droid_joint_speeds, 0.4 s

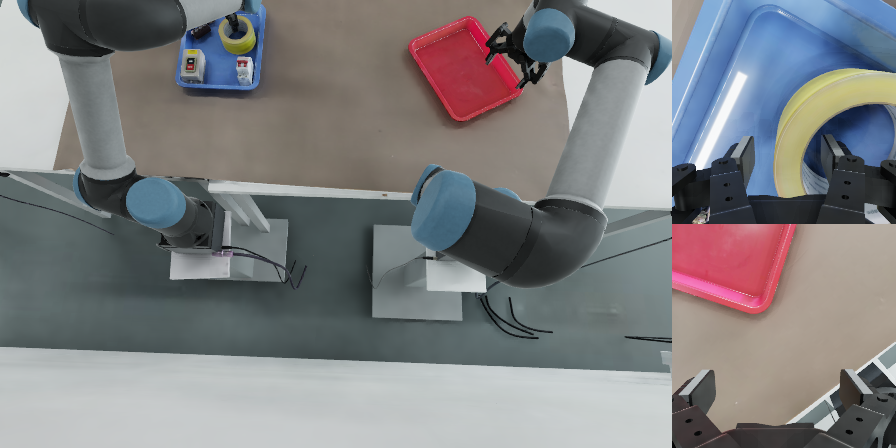R joints -205 -117 117 -88 -89 18, 323 -411 311, -3 3 -100, -69 -73 0, 85. L joints -197 -53 89 -126 -90 44, 679 343 45, -1 0 -100, -88 -48 1, 46. Camera -256 -14 1098, 24 -1 -97, 3 -100 1

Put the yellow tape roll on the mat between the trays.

[0.00, 0.00, 0.00, 0.00, 0.00, 0.00, 0.00, 0.00, -0.01, 0.01, 0.00, 0.00, 0.00, 0.77]
